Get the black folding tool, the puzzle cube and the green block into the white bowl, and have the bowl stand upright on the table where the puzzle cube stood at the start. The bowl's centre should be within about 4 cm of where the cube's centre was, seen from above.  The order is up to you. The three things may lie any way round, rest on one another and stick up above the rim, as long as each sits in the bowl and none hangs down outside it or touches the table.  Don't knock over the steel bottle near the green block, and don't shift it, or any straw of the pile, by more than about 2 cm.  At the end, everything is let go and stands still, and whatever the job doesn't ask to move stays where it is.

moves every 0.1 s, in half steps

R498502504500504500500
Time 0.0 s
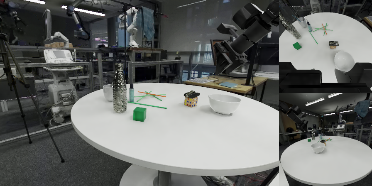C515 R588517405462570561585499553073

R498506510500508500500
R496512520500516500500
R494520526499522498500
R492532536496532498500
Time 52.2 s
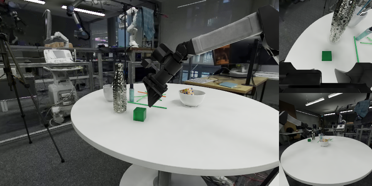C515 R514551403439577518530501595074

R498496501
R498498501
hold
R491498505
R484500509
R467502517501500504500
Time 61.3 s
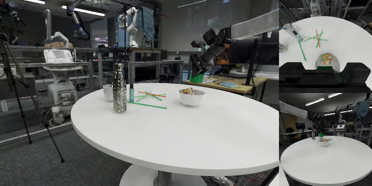C515 R579529456458568560582500557046

R514570517490500495490
R513566518490498495490
R516570515489498493490
R516574515489498493490
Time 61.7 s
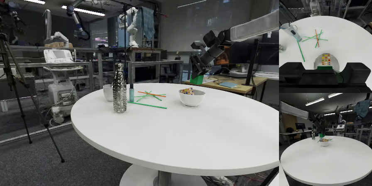C515 R580531457458568560582500557046

R516570515490498495490
R512562511490498495490
R511560507489498493490
R508562503488498495490
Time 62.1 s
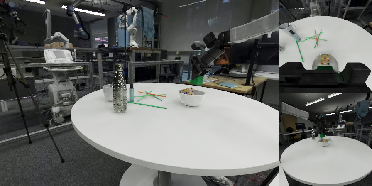C515 R581531458458568561582500557046

R508562503488498495490
R508560503488500495490
R510558505489500493490
R508550503490500495490
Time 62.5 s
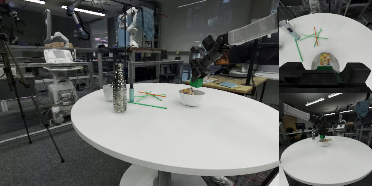C515 R581536459459570558582501557046

R507530502495500497490
R504510499
hold
hold
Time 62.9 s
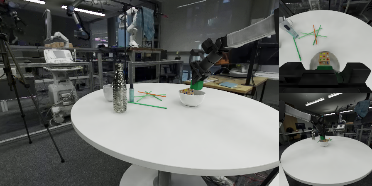C515 R582539459460572557582501557046

hold
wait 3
R500496500
R500502500501498502490
R500508500501494502490
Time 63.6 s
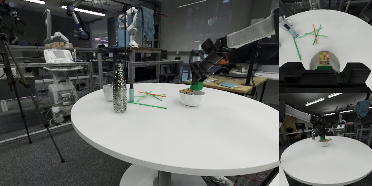C515 R582540459459572556582501557046

R504520499500490500490
R506528500502488499490
R506534500502488499490
R503538497500490500490
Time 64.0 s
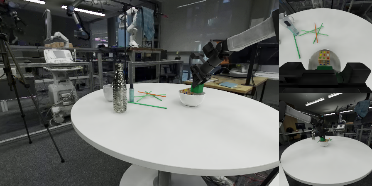C515 R583544458456571555579501561046

R502534496500494500490
R502530496
R502522499
R503516500
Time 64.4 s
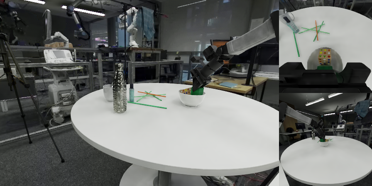C515 R583548458455571554578501563046

R501516502
R503522500
R504522499
R503516500
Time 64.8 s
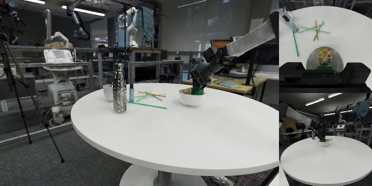C515 R583550457455571554578501563046

R501512502
R501508502
R501506504
R501506502
R501506502
R501506502
R501506502
R501504502
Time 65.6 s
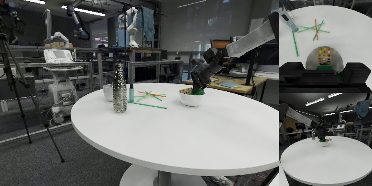C515 R583551457455571554578501563046

hold
hold
hold
hold
R498498501500498500514
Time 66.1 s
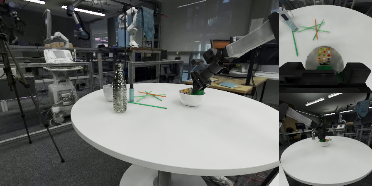C515 R583551457455572554578501563046

R498498501500498500514
R498498501500498500514
hold
hold
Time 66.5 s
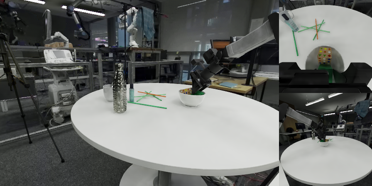C515 R583552457455572553577501564060

hold
R500496503
R500494503
R498484504
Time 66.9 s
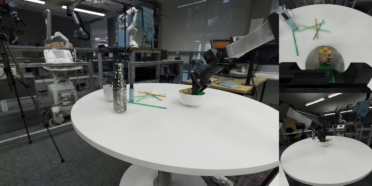C515 R584552457455572553577501564060

R498476504
R498456507
R497442508
R497420508
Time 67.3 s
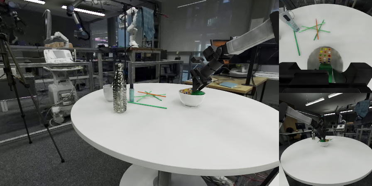C515 R584547457455574551577502564060

R498406507505500503500
R508396493507500502500
R518392482508500503500
R532398467510502502500
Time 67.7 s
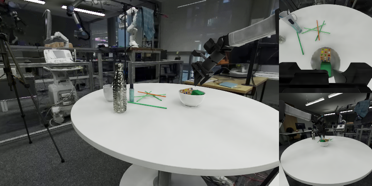C515 R585539455456576548577504564060

R537390460514502504500
R539390456518500506500
R539406448514498504500
R535438446507498502514
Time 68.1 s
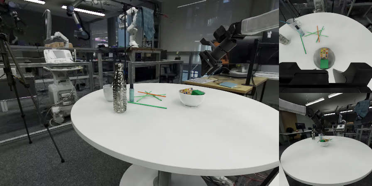C515 R591524450455572553578502563063

R529460451501498502514
R516478463500498500507
R509482474
R503484479
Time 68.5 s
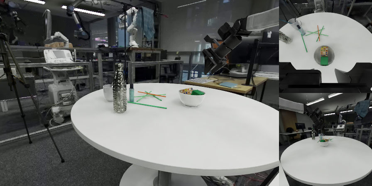C515 R594522447455572553577502563074

R503484479
R504484480
R503484479
R503482485
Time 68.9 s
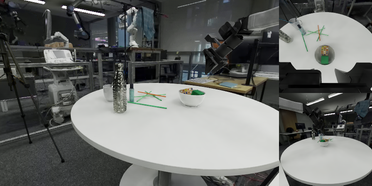C515 R594521445455572553577502564074

R501488492
R500496497
R499504498
R500506500
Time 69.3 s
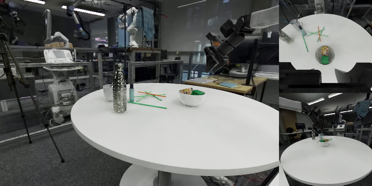C515 R594519445455571554577501564074

R500504500
hold
hold
hold
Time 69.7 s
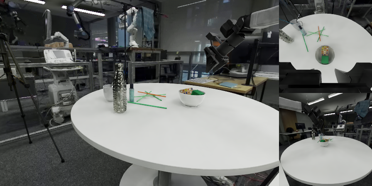C515 R594519445455571554577501564074

hold
hold
hold
hold
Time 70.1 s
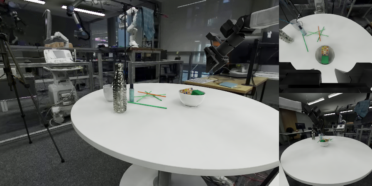C515 R594519445455571554577501564074

hold
hold
hold
hold
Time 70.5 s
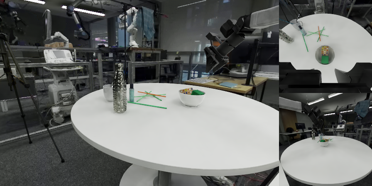C515 R594519445455571554577501564074

hold
hold
hold
hold
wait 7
done
